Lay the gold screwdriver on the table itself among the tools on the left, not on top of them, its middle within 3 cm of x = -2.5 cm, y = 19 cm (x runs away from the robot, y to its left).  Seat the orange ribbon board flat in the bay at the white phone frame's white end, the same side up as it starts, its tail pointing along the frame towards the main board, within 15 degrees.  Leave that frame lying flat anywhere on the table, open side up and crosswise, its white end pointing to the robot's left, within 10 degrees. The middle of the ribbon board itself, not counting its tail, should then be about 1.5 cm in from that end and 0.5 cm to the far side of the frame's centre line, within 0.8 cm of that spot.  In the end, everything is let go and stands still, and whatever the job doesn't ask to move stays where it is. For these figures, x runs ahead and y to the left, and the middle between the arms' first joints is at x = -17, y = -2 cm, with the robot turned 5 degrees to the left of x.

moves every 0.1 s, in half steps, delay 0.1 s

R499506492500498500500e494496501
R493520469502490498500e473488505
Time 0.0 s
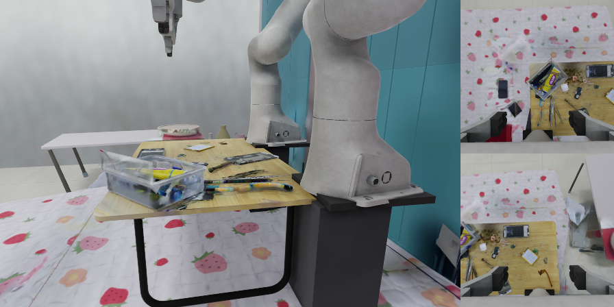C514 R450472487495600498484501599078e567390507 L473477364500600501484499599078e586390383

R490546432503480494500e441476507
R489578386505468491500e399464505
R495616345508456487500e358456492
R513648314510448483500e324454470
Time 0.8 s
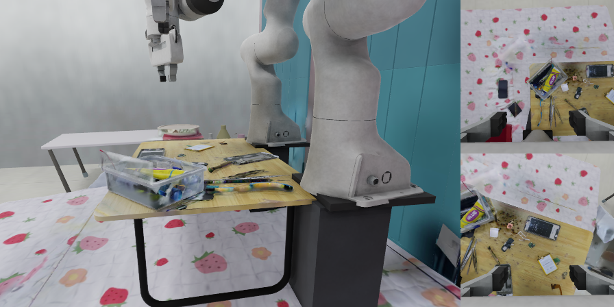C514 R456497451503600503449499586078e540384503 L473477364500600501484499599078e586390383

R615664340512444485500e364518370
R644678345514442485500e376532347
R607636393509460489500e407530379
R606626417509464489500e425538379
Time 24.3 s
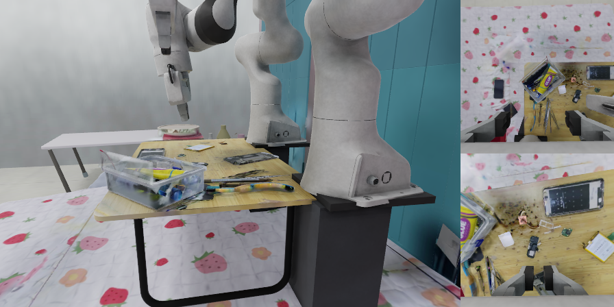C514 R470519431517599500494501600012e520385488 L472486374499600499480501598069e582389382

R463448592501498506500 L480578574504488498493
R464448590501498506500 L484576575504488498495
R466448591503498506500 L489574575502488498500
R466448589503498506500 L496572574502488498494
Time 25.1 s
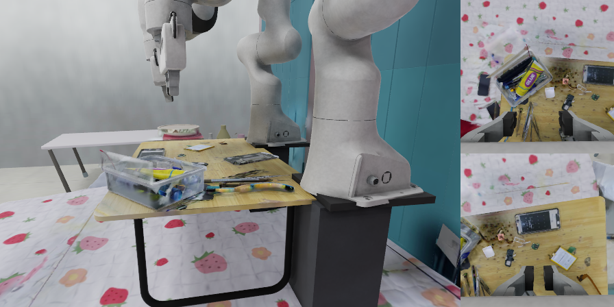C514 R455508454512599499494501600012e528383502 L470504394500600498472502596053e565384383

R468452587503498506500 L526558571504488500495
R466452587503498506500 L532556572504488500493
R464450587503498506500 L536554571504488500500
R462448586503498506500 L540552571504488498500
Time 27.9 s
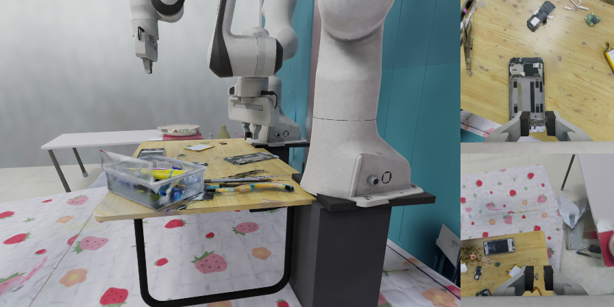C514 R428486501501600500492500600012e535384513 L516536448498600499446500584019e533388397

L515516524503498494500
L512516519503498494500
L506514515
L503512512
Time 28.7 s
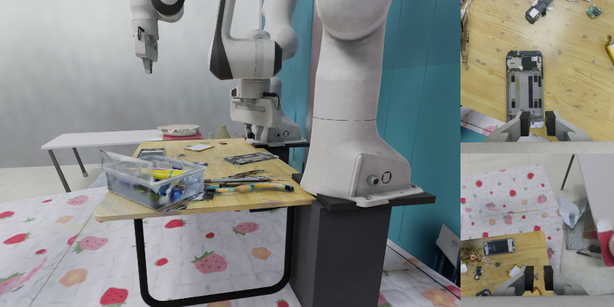C514 R428486501501600500493500600012e535384513 L517537450499600499446500584019e531389399

L503508506
L502504504
hold
hold
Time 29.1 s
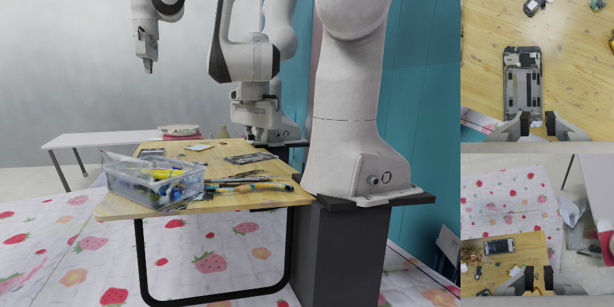C514 R428486501501600500492500600012e536384513 L518538451501600500445501584019e529390400

L498496498
L498496498
L498496498
L498496498
L498496498
L498496498
L498496498
L485514492
L473526489
L473530489
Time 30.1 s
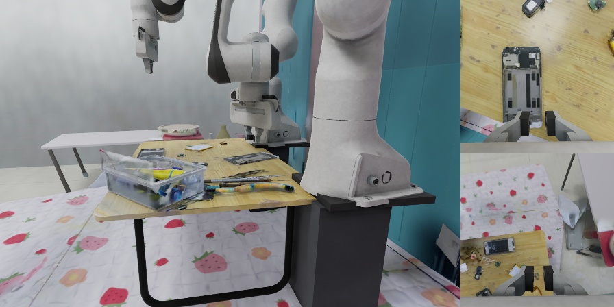C514 R429486501501600500492500600012e536384513 L517539451500600500446500584019e528390401

L476538495
L484542500
L486544502
L488542503
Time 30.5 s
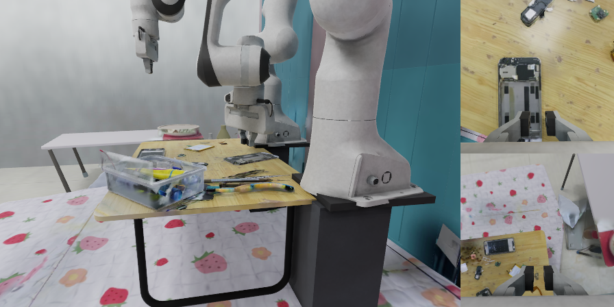C514 R429486501501600500492500600012e536384513 L512541448498600501446499584019e525392402

L492540503
L495536506
L499530506
L501526508
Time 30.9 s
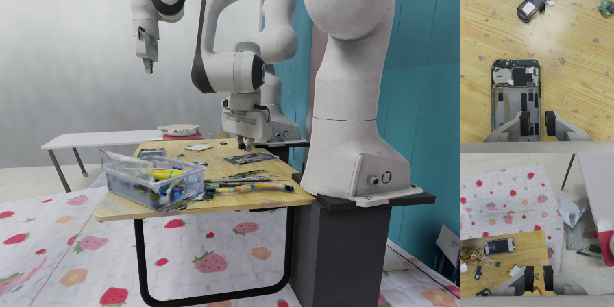C514 R429486501501600500492500600012e536384513 L511545448499600500446499584019e521395406

L501524508
L501522506
L499522506
L499522506
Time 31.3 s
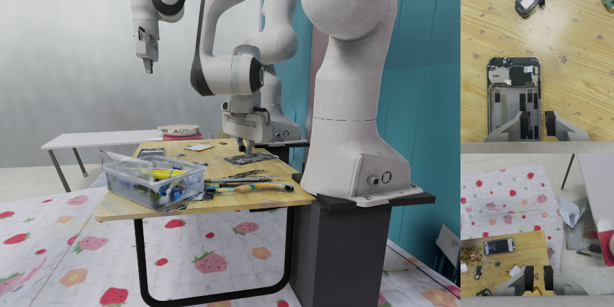C514 R429486501501600500493500600012e536384513 L511547448499600500446499584019e521396408

L499522506
L501520506e478518514
L501518506e479516512
L499516506
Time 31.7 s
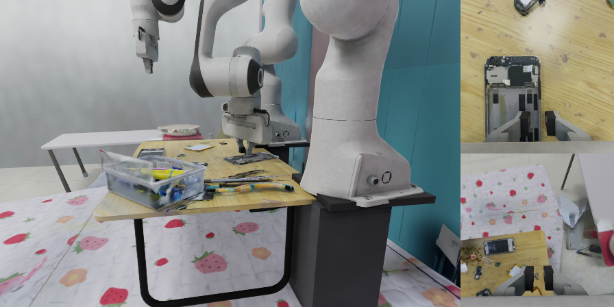C514 R429486501501600500493500600012e536384513 L511548448499600500446499584019e520397409

L498514504
L498514504
L500512504
L502510504
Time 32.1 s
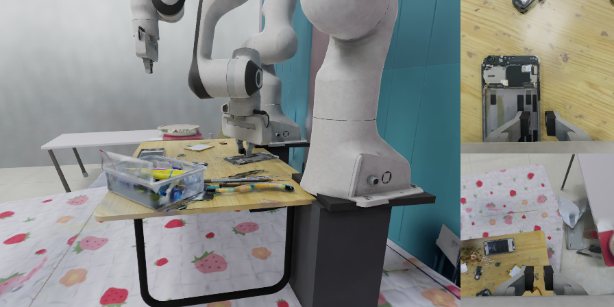C514 R428486501501600500493500600012e536384513 L511549448500600500446500584019e519398410

L502506502
L502504500
L502504498
L502504498
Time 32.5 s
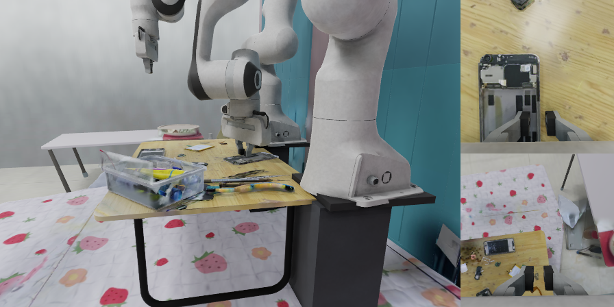C514 R428486501501600500493500600012e536384513 L511549449500600501445500584019e518399410

L502504498
L502504498
L502504498
L502504498
L502504498
L502504498
L502504498
L502504498498500500494
L502504498498500500494
L502502498498500500491
L499496494498498502495e502502504
L497496494498498502495
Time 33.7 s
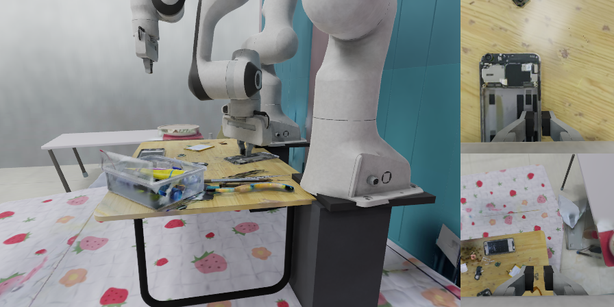C514 R428486501501600500493500600012e536384513 L511549449501600501446500584005e518399410

L499496494e502502504
L499496494e502502504
L499496494e502502504
L499480494e513482475
L498464496e523470456
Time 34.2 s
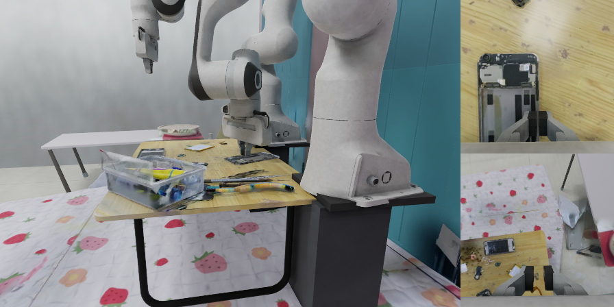C514 R428486501501600500493500600012e536384513 L511549449501600501446500584002e517399409

L498460500498516502500
L496456500500534502500
L494458497499546506500
L494462497499552506500
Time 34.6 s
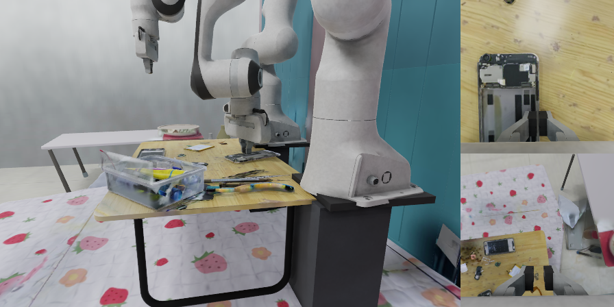C514 R428486501501600500492500600012e536384513 L512548452503600500454501589002e516398406

L494466499499554508500
L496468502499556508500
L494470501499556508500
L492472501499556508500
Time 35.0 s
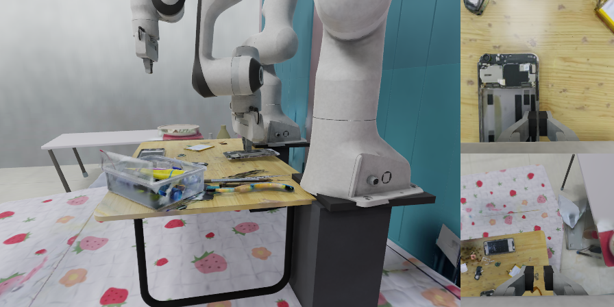C514 R428486501501600500493500600012e536384513 L513546454503600501479500598002e515398404

L490474501499556508500
L490476499499558508500
L490478499499558508500
L490480497499558508500
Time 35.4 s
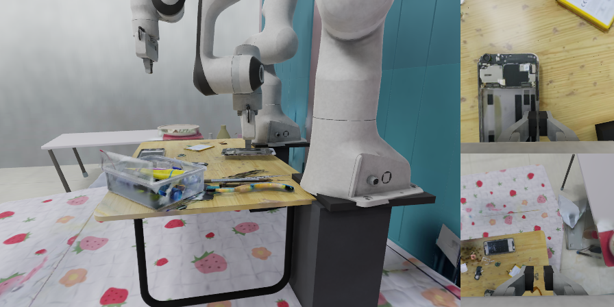C514 R428486501501600500493500600012e536384513 L514545456503600501507499600002e515397403

L490482497499560508500
L491484495499560506500
L491486493499560506500
L491488493497560506500
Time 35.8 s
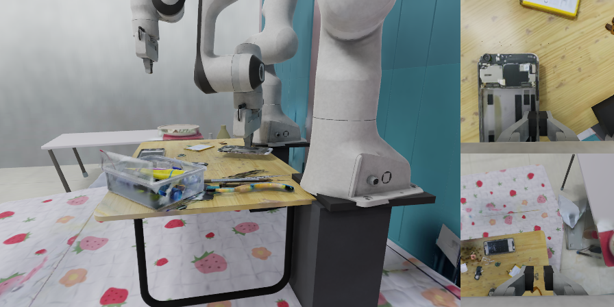C514 R428486501501600500493500600012e536384513 L514544457502600501535498594002e514397402

L493490491497560506500
L493492491497560506500
L493494491500562504500
L493496491498562504500
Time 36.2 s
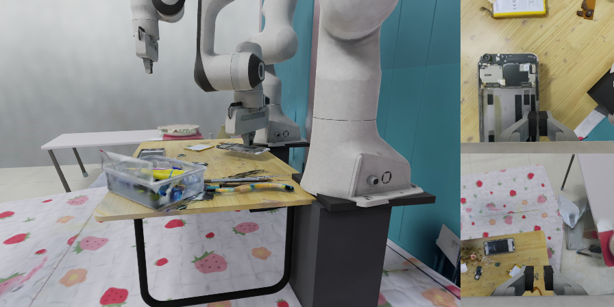C514 R428486501501600500493500600012e536384513 L514543458501600501561498580002e514397401

L491498489498560504500
L491502489498560502500
L491504489498560502500
L491506489498560502500
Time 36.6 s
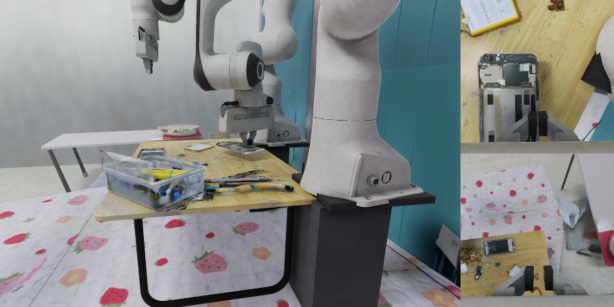C514 R428486501501600500493500600012e536384513 L514543457501600501581499559002e513397400

L491508487498560502500
L491508487498562502500
L489508487498562502500
L489508487498560502500
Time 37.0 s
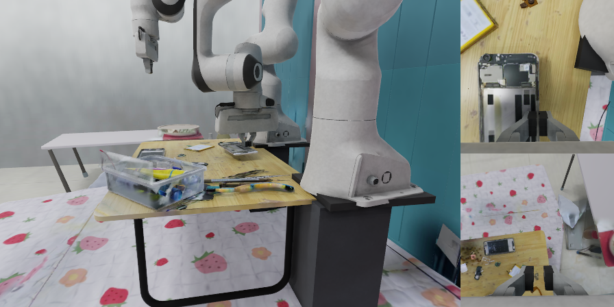C514 R428486501501600500493500600012e536384513 L513544457501600501594499533002e510398399

L491512489498548502500
L493514489498534502500
L495514489496522502500
L493514489496514502500
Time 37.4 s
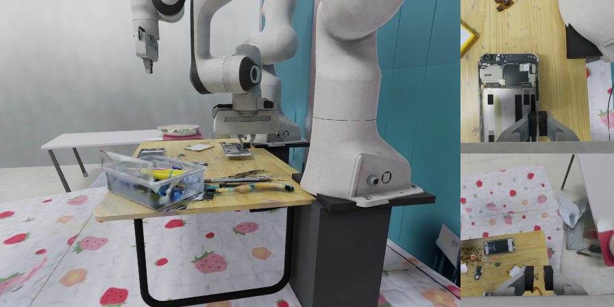C514 R428486501501600500493500600012e536384513 L513545457501600502599499512002e508400399

L491514487496510502500
L491512487498508502500
L493512487498508502500
L493512487498506502500
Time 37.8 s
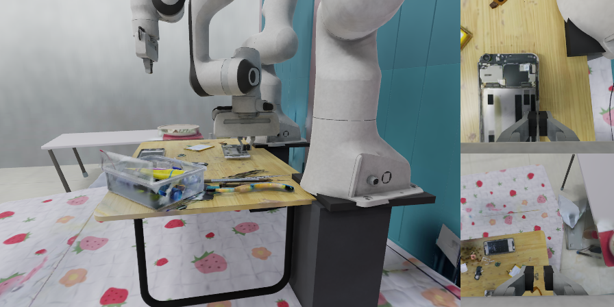C514 R428486501501600500493500600012e536384513 L512547457501600501600499509002e506402399

L495508489
L497506492
L497504492
L497502492
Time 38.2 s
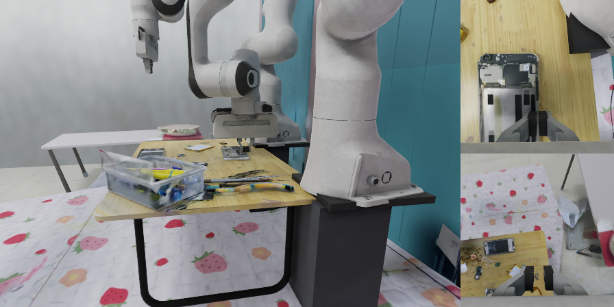C514 R428486501501600500493500600012e536384513 L512548456502600501600498509002e505403399

L497500492
L499500494
L498498496
L496496496
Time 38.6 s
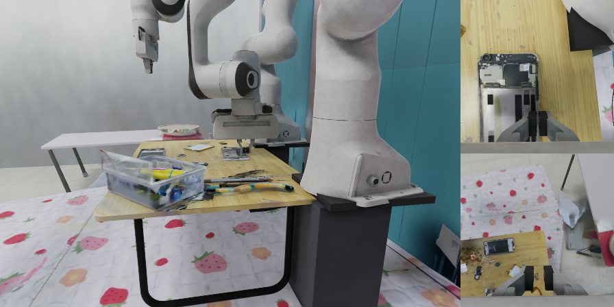C514 R428486501501600500493500600012e536384513 L512549456501600500600499508002e505403400

L496494496
L496494496
L496494498
L498494498
L498494498
L498494498500500502509
L498494498500500502509
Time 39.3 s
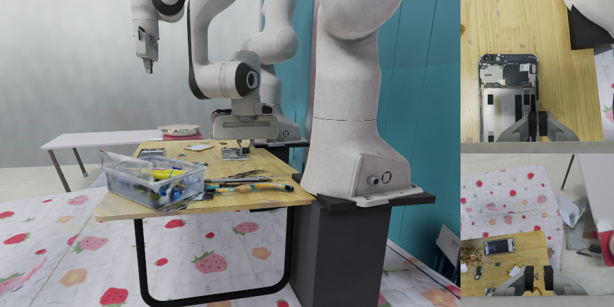C514 R428486501501600500493500600012e536384513 L512549456501600500600499507003e505403400

L500494498500500500508
L502496496
L504498496
L507500495
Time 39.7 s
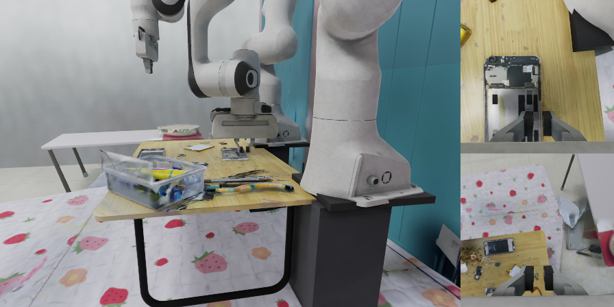C514 R428486501501600500493500600012e536384513 L511548456500600501600500507011e506402400

L504472496
L502444498
L489432511500490500500
L472432513498482504500
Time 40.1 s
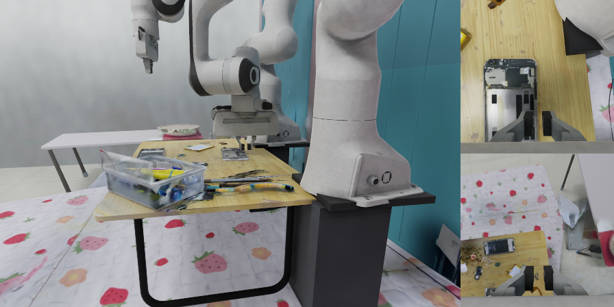C514 R428486501501600500493500600012e536384513 L512545457502600501600498508011e508400398

L457452523496468504500
L448470536496458502500
L444484550496450500500
L438492563496444498500
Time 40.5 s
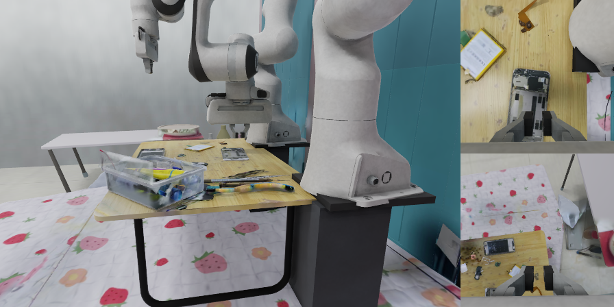C514 R428486501501600500493500600012e536384513 L506537460499600501597501523011e515395395

L439498574496442496500
L444504582499442494500
L454512585499440490500
L460520586499440488500
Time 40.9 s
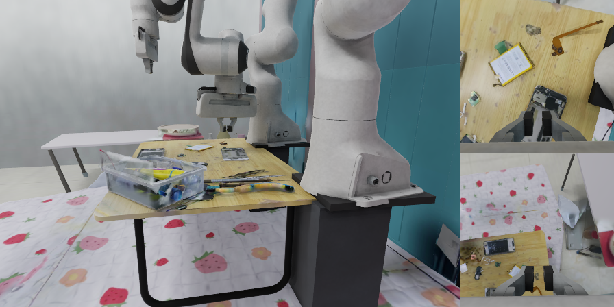C514 R428486501501600500493500600012e536384513 L496533468495600501588504548011e515395396

L472528587500450486508
L480534590498460486508
L498538588498474486517
L511542584497484488512
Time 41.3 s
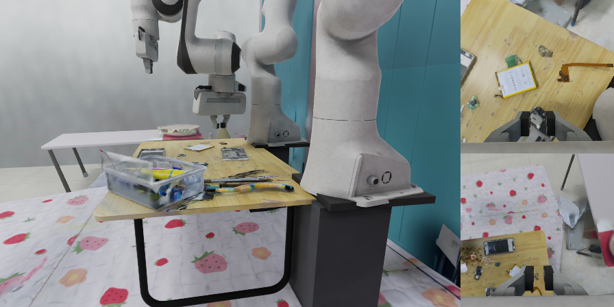C514 R428486501501600500493500600012e536384513 L491532479495600502575503566021e511399401

L516542574497490488506
L517540562495492489511
L512536552495492489511
L509534543495492491507
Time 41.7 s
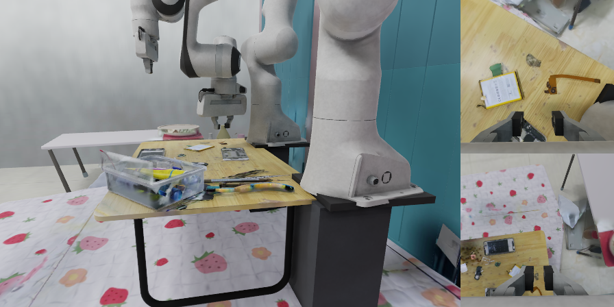C514 R428486501501600500493500600012e536384513 L493534488496600502573502568038e508403406

L506532537497492492500
L506532533497494492500
L507532529497494492500
L507534529495494491500
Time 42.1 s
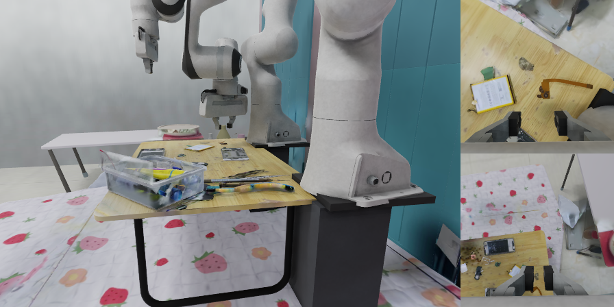C514 R428486501501600500493500600012e536384513 L495535492496600502573501568042e507404408

L507534529495494491500
L505532525495494491500e481532528
L502530520495494491500e481530524
L502530516495494491500
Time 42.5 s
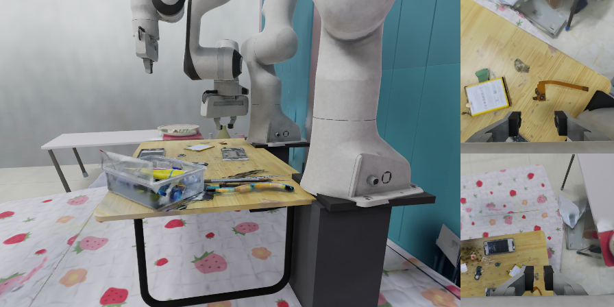C514 R428486501501600500493500600012e536384513 L495536494497600502573501568042e507405410

L502528514497494492500
L503526512497494492500
L503526512497492492500
L503524510497494492500
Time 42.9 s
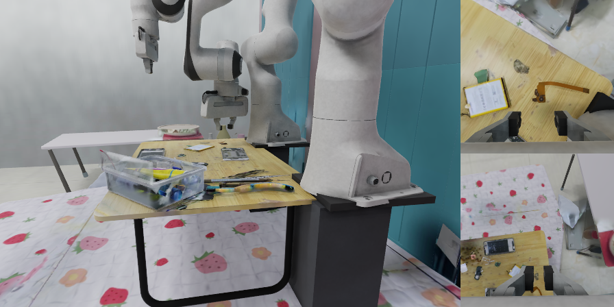C514 R428486501501600500493500600012e536384513 L495536495497600502573501569042e507406411

L503522508497496494500
L502514504
L500506502
hold
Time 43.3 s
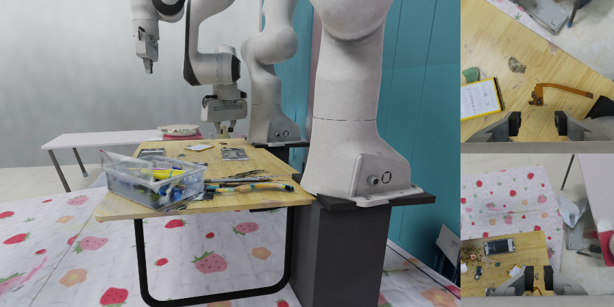C514 R428486501501600500493500600012e536384513 L496540496500600500571500570042e504409412

L498492498
L500492498
L500492496
L500492496
L500492496
L500492496
L500492496
L500492496
L500494496
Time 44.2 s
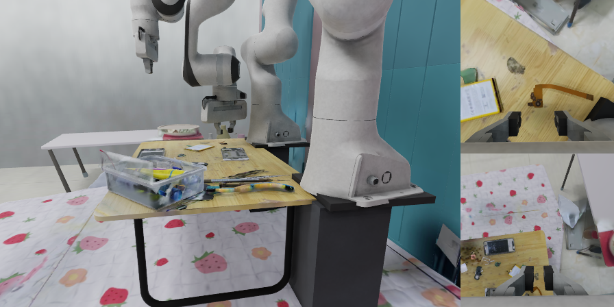C514 R428486501501600500493500600012e536384513 L496540497500600500571500570042e504410412

L501496494
L503498494
L505500494
L505502494
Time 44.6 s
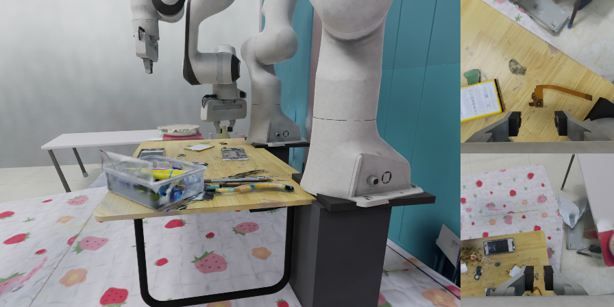C514 R428486501501600500493500600012e536384513 L495539497500600500571500570042e505409412

L502502496
hold
hold
hold
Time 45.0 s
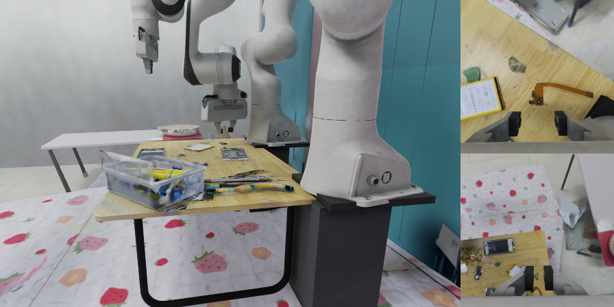C514 R428486501501600500493500600012e536384513 L496539496500600499571501570042e505409412

hold
L493514505
L489528511
L484536514
L486544519
L487546525
L489548527
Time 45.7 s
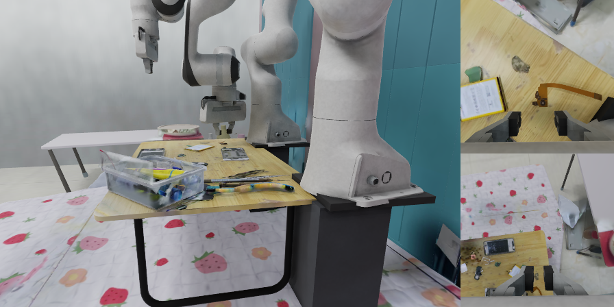C514 R428486501501600500492500600012e536384513 L494541495499600498571502571042e505409413

L491546527
L491544525
L491544523
L491542523
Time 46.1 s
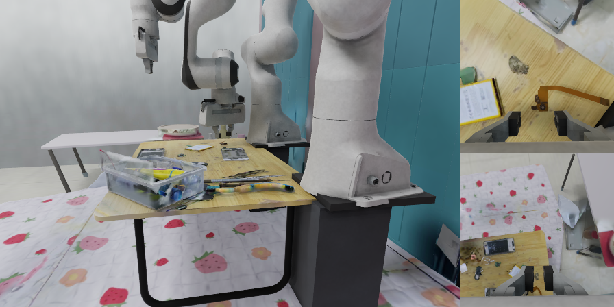C514 R428486501501600500492500600012e536384513 L494543496500600498570501571042e504411414

L491540523
L491538523
L492536521
L492536521
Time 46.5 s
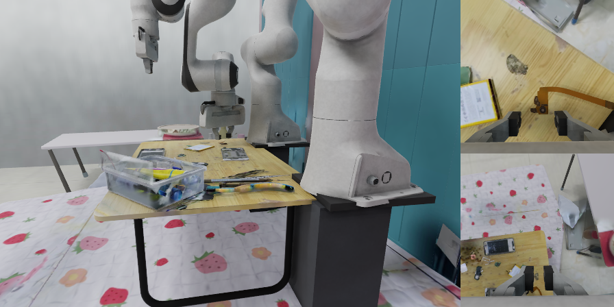C514 R428486501501600500492500600012e536384513 L494545496501600498570501571042e503412415

L492536521
L492536521
L494534521
L494532519
